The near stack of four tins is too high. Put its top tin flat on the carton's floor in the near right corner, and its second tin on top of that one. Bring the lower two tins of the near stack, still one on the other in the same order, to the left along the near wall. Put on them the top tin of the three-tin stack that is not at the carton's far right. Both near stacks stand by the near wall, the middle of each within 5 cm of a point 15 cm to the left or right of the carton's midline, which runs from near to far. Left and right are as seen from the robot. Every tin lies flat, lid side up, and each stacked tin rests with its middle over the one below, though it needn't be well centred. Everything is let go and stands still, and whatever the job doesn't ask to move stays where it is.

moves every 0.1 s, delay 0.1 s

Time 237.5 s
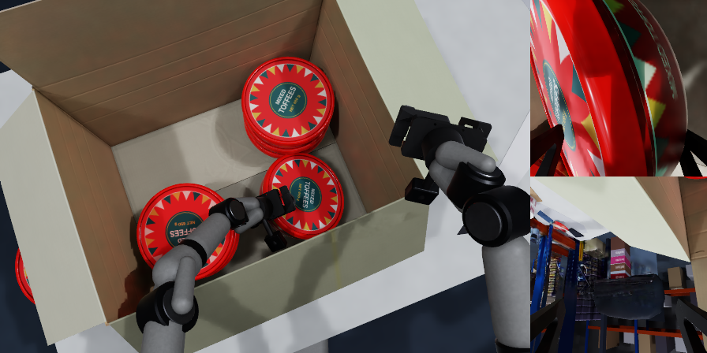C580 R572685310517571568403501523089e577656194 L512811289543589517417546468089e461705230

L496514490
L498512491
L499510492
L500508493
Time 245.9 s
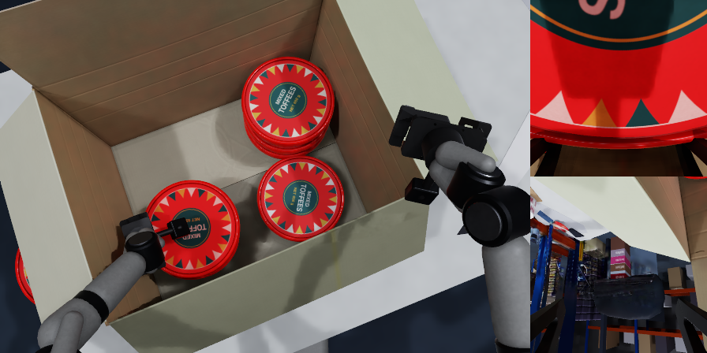C580 R572685310517571568403501523089e577656194 L431793262481598493537500407089e426681209

L534503510501501496500
L531503509501501496500
L535503510501502496500
L536503509501501496500
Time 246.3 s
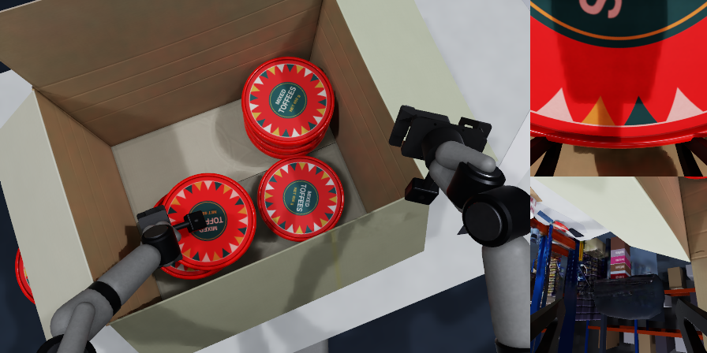C580 R572685310517571568403501523089e577656194 L439793266485599494537500407089e428682212

L530503508501501496500
L529503507501501495500
L527503507501500496500
L530503508501500496500
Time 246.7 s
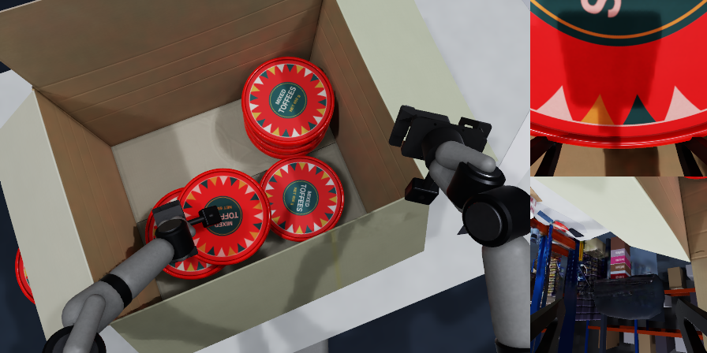C580 R572685310517571568403501523089e577656194 L449793269489599496537500407089e431684215

L531503508501501496500
L529503507501501496500
L528503506501501496500
L530503506501501496500
